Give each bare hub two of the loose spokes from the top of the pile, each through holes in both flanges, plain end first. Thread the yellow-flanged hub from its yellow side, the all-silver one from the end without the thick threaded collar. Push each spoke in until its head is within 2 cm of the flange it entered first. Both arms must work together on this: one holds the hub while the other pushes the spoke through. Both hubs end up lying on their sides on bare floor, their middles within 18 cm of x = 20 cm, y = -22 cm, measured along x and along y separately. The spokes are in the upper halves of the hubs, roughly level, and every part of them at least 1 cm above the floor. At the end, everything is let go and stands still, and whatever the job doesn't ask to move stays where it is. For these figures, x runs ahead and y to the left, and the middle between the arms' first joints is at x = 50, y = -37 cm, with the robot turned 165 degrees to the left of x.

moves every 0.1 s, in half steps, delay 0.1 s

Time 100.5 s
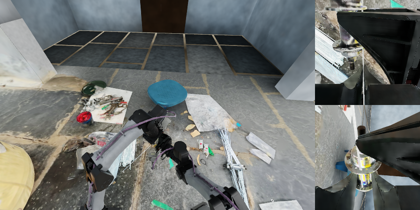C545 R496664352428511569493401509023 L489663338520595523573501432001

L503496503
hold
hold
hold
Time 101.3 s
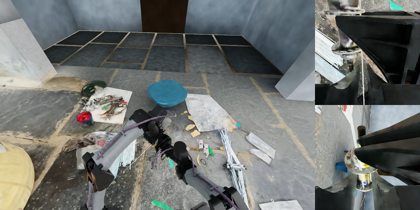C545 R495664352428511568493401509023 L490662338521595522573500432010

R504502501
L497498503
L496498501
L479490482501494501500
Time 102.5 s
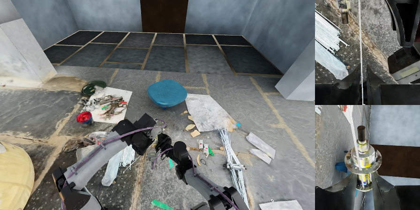C545 R495664351428511568493401509023 L476662323521595522574499433009

L438498440504496499500
L442500445
L441500443503496500500
L438504440
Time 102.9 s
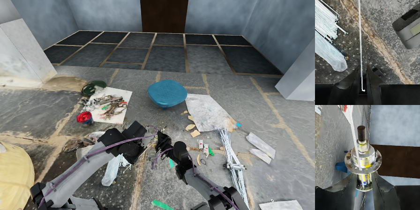C545 R495664351428511568493401509023 L467662313522595523574499433009

L441506443
L438506440
L437508439
L438510443
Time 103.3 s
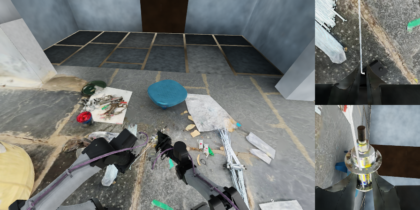C545 R495664351428511568493401509023 L459662304522595523574499433009

L442522447503496503491
L448536450503496503491
L458534463500496503500
L469536477500494503500
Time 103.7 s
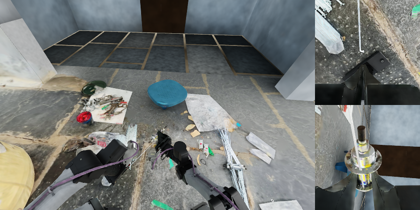C545 R495664351428511568493401509023 L450665295522595523574499433000

L477540486500496503500
L482540487500496503500
L492526500
L500516508
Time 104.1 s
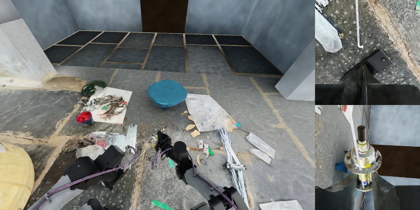C545 R495664351428511568493401509023 L448670293522595523574499433000

L504514513
L500514508499496504500
L499514507497496506500
L500512508499496504500
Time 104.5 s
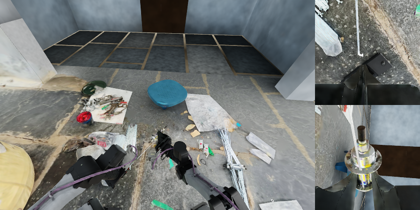C545 R495664351428511568493401509023 L450671295523594524574499433000

L504510513500496503500
L504506513500496503500
L500506508500496503500
L497502506
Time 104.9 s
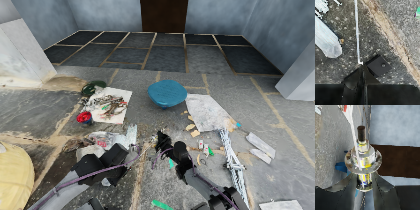C545 R495664351428511568493401509023 L451672296522595523574499433000

L496500504
L496500504
L496500504
L496500504
L496500504
L496500504
L496500504
L496500501
hold
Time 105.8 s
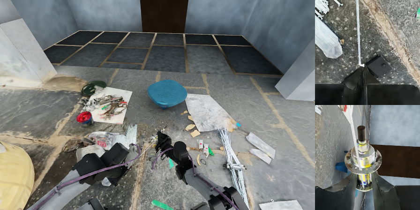C545 R495664351428511568493401509023 L451672297521595523574500433000

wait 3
L501500507501496501514
L506500511501498501506
L515500521
L523500528
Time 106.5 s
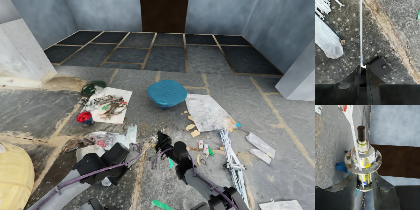C545 R495664351428511568493401509023 L452673298521595524575500434006

L520496523
R494498497 L524490527
R490498496 L525486528506500497500
R489498494 L530486530504500496500
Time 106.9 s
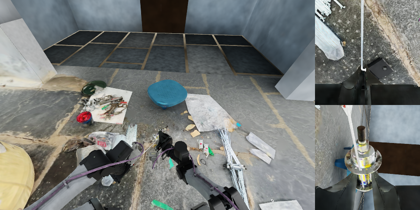C545 R498664353430512570492401508023 L453674300518596522575501434002

R486498491497492503490 L530486530506500494500
R483498491497492503490 L527486524504500496500
R482498490497490503490 L527486524506500494500
R480496489497490503490 L530484527506500494500
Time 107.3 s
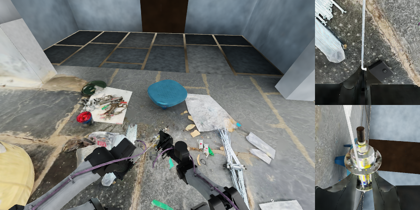C545 R498664353431512572492401508023 L455674303517596522575502434002

R480496489497490503490 L525486523504502496500
R480494489499490504490 L523486520506502494500
R479492487499490504490 L517488514504502496500
R477492489499488504490 L516486513506502494500
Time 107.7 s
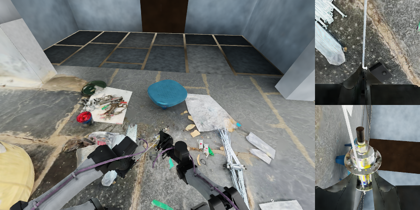C545 R499665353432513572491401509023 L457674304517596522576502434002

R477492489499488504490 L516486513506502494500
R477492489499488504490 L516486513506502494500
R477492489499488504490 L516486513504502496500
R477492489499488504490 L516486513504502496500
R480492489499490504490 L511490509
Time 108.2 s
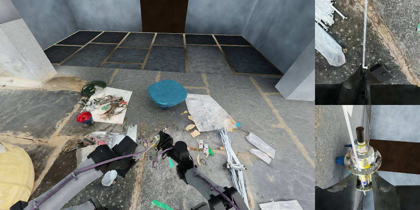C545 R498665353431513571491401509023 L457673305518595524576502434002

R483492491500492503490 L508494506
R483492491500492503490 L508494506
R484492493501492504490 L508494506
R484492493501494504490 L508494506
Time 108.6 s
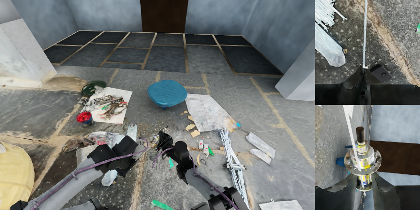C545 R498665353430513571491401509023 L458673305519595524576502434002

R484492493500494503490 L508494506
R486494494500494503490 L508494506
R487492493500494503490 L506496503
R489492494500494503490
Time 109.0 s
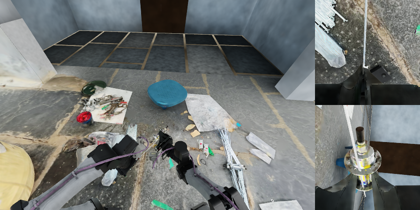C545 R498665352430513570491401509023 L458672306519595524576502434002

R489492494
R489492494
R490492496
R490492496
R490492496
R490492496
R490492496
R492492497
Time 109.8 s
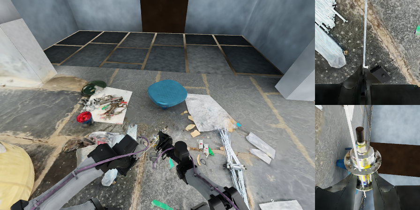C545 R497665352429513569492401510023 L458672306519595525576502434002

R492492497
R492492497 L493500493
R493492499 L489502486500498500500
R493492499 L485502482
R493492499 L479502479
R497492500 L476506476
R501492504 L476512473
R506492506 L476516473494496503500
